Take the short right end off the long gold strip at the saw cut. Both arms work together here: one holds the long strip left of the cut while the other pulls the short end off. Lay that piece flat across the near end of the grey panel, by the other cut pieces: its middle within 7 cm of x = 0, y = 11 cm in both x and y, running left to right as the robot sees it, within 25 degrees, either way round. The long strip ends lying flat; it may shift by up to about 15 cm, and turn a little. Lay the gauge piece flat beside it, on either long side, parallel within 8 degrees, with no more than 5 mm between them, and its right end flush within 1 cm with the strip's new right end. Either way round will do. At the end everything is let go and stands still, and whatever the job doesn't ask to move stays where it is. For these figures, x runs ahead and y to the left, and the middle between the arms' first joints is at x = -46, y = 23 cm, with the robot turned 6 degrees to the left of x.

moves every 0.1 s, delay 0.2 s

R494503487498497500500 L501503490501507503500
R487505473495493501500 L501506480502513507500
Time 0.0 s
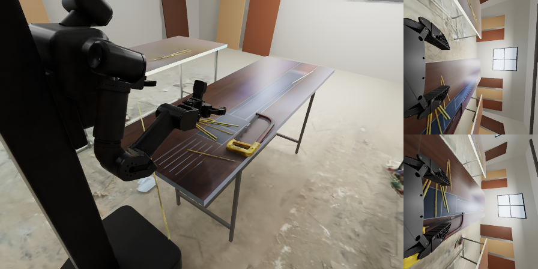C534 R519629507549530582585501448106e437618386 L431625577572525564567499426105e329618474

R492505476495495500500e512485465 L499505485502509506500e473490517
R492504476496496499500e515482462 L499504488501507504500e476490517
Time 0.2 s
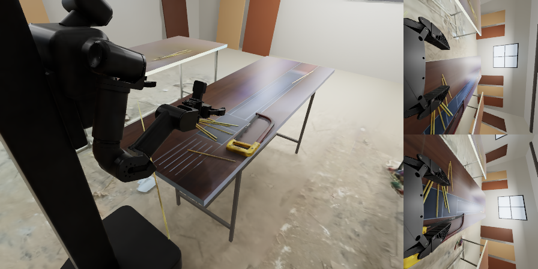C534 R517630502545533583588501453106e438616382 L432626573577528558559502420105e325617476

R487507471494493500500 L501505484501510505500
R485509465493492501500 L501505482502511506500
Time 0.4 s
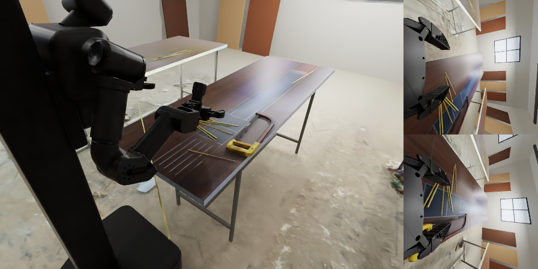C534 R515631498543534584589499455106e440613375 L432627571579530554556505417105e320615479

R486507465494492500500 L500505483502511506500
R486508465493492500500e499470465 L500506483502511506500
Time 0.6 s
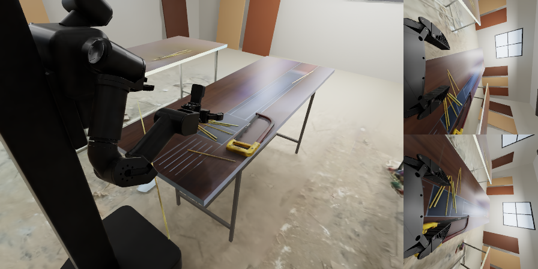C534 R512632491537539585592498461106e440608367 L432627567581533548548508413105e317613482

R485509465493492500500e499469467 L500506483502511506500
R491505477496495500500 L500504489501507504500
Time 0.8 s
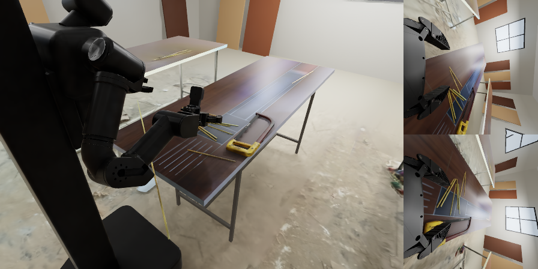C534 R509634485532542585594497466106e440603361 L432629564584536542541511409105e313611485

R491507477495496501460 L500503489501506504460
R487506472495493500460 L500505485501509505460
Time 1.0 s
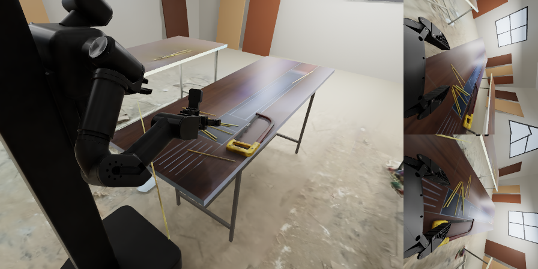C534 R507635479528545585595496470106e440598356 L432629562585538537535513407105e311610487

R485508466494492500460 L501505483502511505460
R491508476495496500460 L500504489502507504460
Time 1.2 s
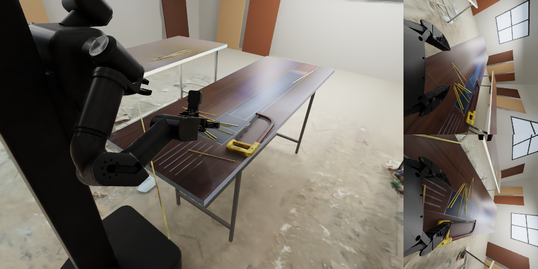C534 R504636474524547585597495476087e438593352 L432630559586541532529514405087e309608489

R492507476495496500460 L500505489501507504460
R487506471494493501466 L501505484501509505466
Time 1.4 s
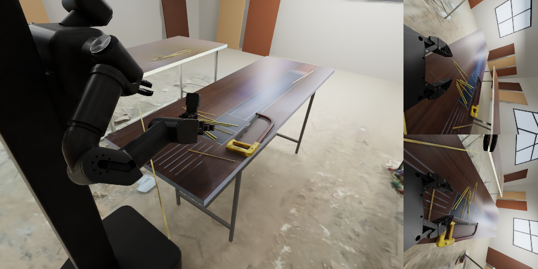C534 R502638469521551584598494479061e437589349 L432631556586543528523517404060e308607492

R486509465493492501479 L501505483502510506479
R491506477496495500491 L501502489501507503491
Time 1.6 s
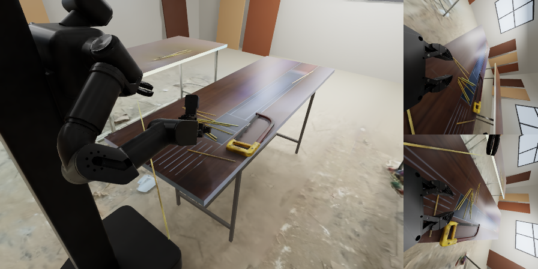C534 R500638464516554583599494485036e436584346 L432633553586546523516518403035e306605494

R492508476495496500500 L500503490501507503500
R487509471494493501500 L500505486502509505500
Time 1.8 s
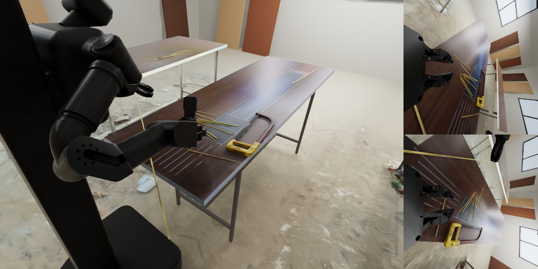C534 R498640458512556582599494489028e434580344 L433633550586548518510519402027e305604497

R486511465493492501500 L500506485502511506500
R492508476495496500500 L501503489501507503500
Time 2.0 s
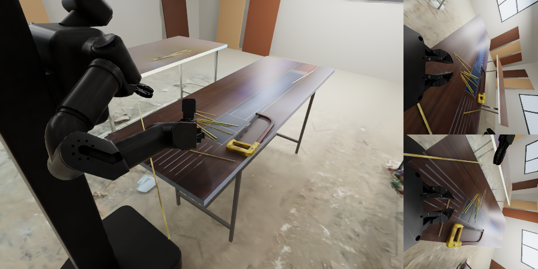C534 R495641453508559580600494495027e433576342 L433634548585551513503520402027e304602499

R492508476495496500500 L501503491502506503500
R487508471495493501500 L500506486502509505500
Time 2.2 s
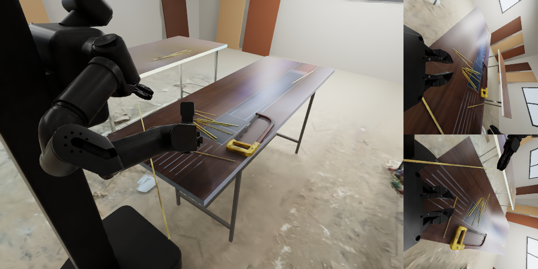C534 R493643448505562578600494499027e432572341 L433635545584553509497521402027e304600502

R486511464494493501500 L501506484502511506500
R492508476495496500500 L501503490501507504500
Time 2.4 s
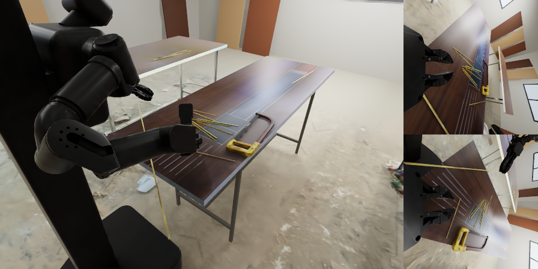C534 R490644443500564577600495505027e431568340 L433636542583556504490522403027e304599505

R491508476495496500500 L501503490501507504500
R487508471495493501500 L500505486501509505500
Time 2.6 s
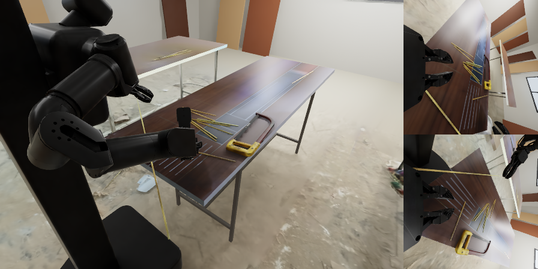C534 R488645438498566575600495508027e431566339 L433637540582558500485522404027e304598507

R486511464493493501500 L501505484502511505500
R492508476495495500500 L501503490502507503500
